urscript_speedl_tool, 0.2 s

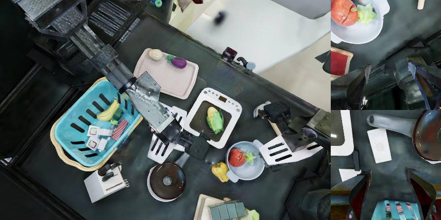R 9 667 91, 11 99 -6, -45 0 -89, 50. L 312 594 24, 19 96 -23, 94 -11 34, 60. Camera 757, 0 96 27, 100 0 0

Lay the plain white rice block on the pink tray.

speedl(in_tool([-0.015, -0.001, 0.140, 0.10, -0.04, -0.39]), a=5) # right
rq_move(48) # right
speedl(in_tool([0.003, -0.002, -0.002, 0.00, 0.00, 0.00]), a=5) # left
rq_move(0) # left
